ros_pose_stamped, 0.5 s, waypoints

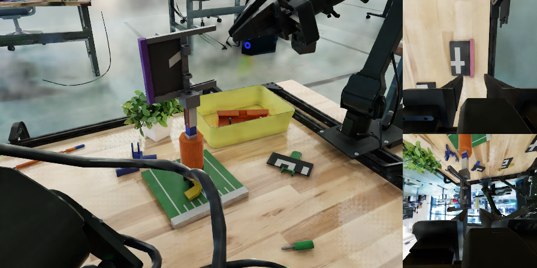R -2 -88 331, 30 85 -43, -95 32 -1, 20. L -295 180 76, -11 -17 -98, -99 3 11, 38. Camera -391 168 452, 75 -37 -55, -45 -89 0
right_pose: {position: {x: -0.0021, y: -0.0883, z: 0.3311}, orientation: {x: -0.495, y: 0.687, z: 0.306, w: 0.435}}
right_gripper: {position: 0.0204}
left_pose: {position: {x: -0.2954, y: 0.1803, z: 0.0759}, orientation: {x: 0.697, y: -0.710, z: 0.022, w: 0.098}}
left_gripper: {position: 0.0377}

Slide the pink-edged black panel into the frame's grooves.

right_pose: {position: {x: -0.0021, y: -0.0883, z: 0.3310}, orientation: {x: -0.494, y: 0.687, z: 0.306, w: 0.435}}
right_gripper: {position: 0.0211}
left_pose: {position: {x: -0.2971, y: 0.1739, z: 0.0522}, orientation: {x: 0.699, y: -0.708, z: 0.019, w: 0.101}}
left_gripper: {position: 0.0389}
